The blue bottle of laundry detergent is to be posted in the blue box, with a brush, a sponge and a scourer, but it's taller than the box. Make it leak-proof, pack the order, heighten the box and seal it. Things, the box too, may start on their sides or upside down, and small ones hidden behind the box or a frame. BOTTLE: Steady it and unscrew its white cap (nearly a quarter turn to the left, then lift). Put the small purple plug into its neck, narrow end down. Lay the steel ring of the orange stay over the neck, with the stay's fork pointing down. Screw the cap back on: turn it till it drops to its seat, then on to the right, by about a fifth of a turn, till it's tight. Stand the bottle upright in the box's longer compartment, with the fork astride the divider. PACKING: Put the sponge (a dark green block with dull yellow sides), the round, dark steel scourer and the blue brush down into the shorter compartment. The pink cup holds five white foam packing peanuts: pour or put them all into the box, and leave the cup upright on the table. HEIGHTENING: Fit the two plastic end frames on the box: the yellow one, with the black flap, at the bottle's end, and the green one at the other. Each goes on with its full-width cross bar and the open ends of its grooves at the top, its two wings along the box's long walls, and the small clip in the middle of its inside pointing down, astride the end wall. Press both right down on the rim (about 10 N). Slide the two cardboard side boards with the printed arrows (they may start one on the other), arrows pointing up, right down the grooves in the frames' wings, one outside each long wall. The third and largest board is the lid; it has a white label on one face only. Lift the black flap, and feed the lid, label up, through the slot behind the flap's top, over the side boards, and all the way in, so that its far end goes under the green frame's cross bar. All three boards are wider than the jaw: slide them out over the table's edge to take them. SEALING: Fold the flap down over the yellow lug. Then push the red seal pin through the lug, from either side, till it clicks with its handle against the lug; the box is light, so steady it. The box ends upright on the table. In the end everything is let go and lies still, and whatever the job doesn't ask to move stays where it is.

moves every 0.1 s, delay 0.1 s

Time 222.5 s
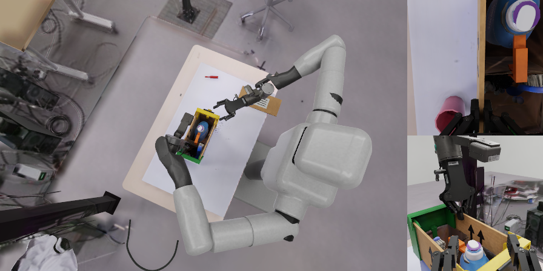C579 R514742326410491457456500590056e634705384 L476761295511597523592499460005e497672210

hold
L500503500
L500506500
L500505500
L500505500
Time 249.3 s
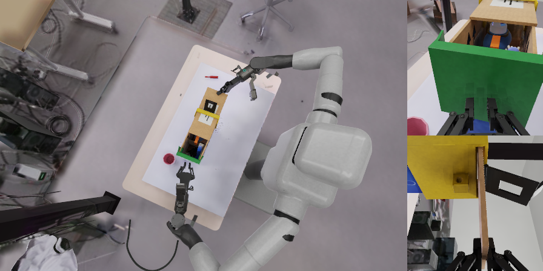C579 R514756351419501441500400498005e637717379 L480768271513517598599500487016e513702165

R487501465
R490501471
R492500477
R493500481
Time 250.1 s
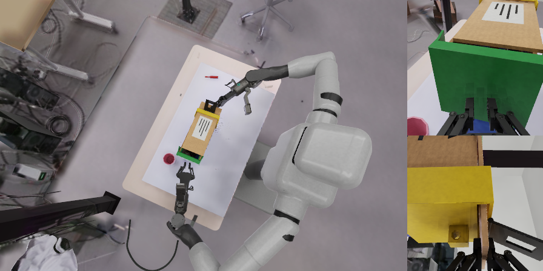C579 R507756335419501441500400499005e634723377 L480768271513517598599500487016e513702165

R500500496
R500500498
R500500498
R500500498
R500500498
R500500498
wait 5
R501500499500500500514
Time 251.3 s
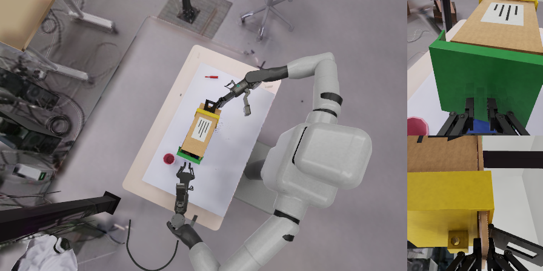C579 R507756334419501441500400499005e634724377 L480768271513517598599500487016e513702165

R500500499500500500508
R500500500500500500505
hold
hold
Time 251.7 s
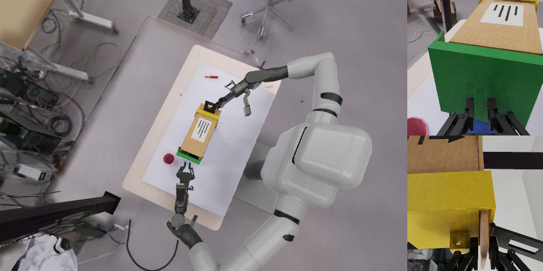C579 R507756333420501440500400499012e634723377 L480768271513517598599500487016e513702165

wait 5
R506500506
R512500510
R518502514500500499500
R521502516499500498500
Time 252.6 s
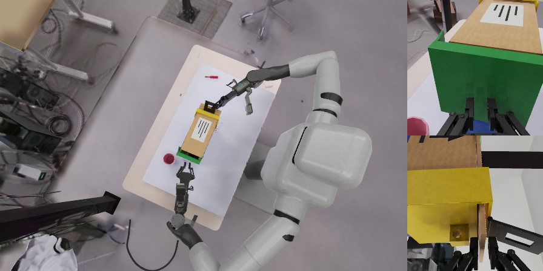C579 R511756336420500440500400500012e636721378 L480768271513517598599500487016e513702165

R514502512497500496500
R506502507495499494500
R500502505490498488500
R497502506485498482500
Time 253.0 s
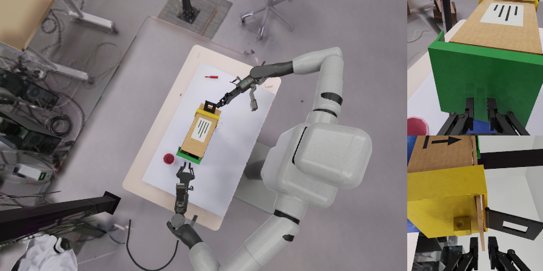C579 R515756339421503439489401510012e637717379 L480768271513517598599500487016e513702165

R496501506482497480500
R496502506480496478500
R495501506480496478500
R496501506480496478500
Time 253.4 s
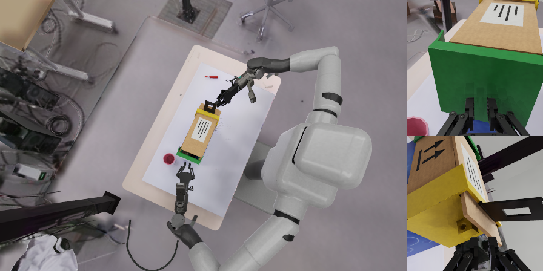C579 R513757341426508433458417536012e633717380 L480768271513517598599500487016e513702165

R496502506480496477500
R496502506480496478500
R496502506480496478500e486511499
R496503506480496477500e486513498
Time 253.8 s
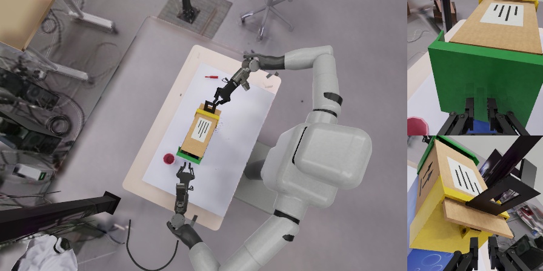C579 R512757342434510425432450554012e627719381 L480768271513517598599500487016e513702165

R495500506480497479500
R495500506481497480500
R496501505485497483500
R497501504488498487500
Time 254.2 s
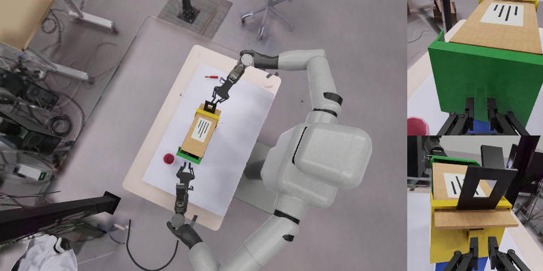C579 R511757343440507420420488559012e622723381 L480768271513517598599500487016e513702165

R498500503492499491500
R499501502495499495500
R500500502
R500501502
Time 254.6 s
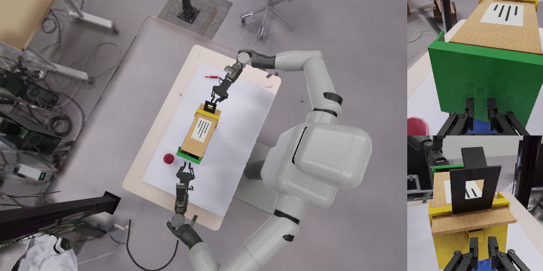C579 R510757344442504419418500558012e619724380 L480768271513517598599500487016e513702165

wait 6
R499500498
R499500497
R499500497
R499500496
